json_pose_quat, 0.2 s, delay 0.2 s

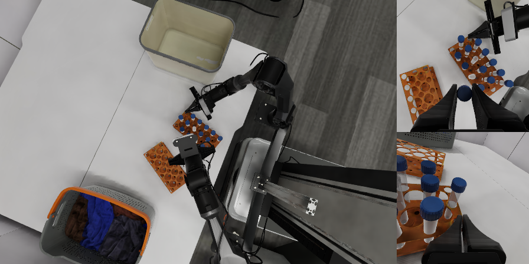R 384 -177 71, 62 68 -40, 78 -55 28, 0. L 306 -24 231, 30 -38 -88, -78 -63 0, 20. Camera 270 8 1033, 3 -12 -99, -92 -39 1
{"right": {"position": [0.384, -0.177, 0.071], "rotation": [0.139, -0.704, -0.452, -0.530], "gripper": 0.000}, "left": {"position": [0.306, -0.024, 0.231], "rotation": [0.108, 0.873, -0.419, 0.224], "gripper": 0.020}}

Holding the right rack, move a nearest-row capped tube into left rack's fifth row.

{"right": {"position": [0.380, -0.179, 0.061], "rotation": [0.139, -0.713, -0.455, -0.515]}, "left": {"position": [0.368, 0.011, 0.211], "rotation": [0.083, 0.911, -0.330, 0.235], "gripper": 0.008}}
